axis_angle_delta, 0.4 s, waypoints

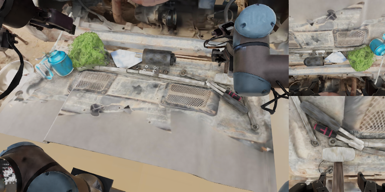R 562 -95 150, 33 0 -95, -1 100 -1, 62. L 373 360 445, 47 -2 -88, 2 100 0, 87. Camera 76 2 787, 41 24 -88, 27 -95 -13

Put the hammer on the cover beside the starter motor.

right position: 0.0 -0.5 -0.2; rotation: 0.31 -0.03 -0.95 1.6; gripper: 6.1
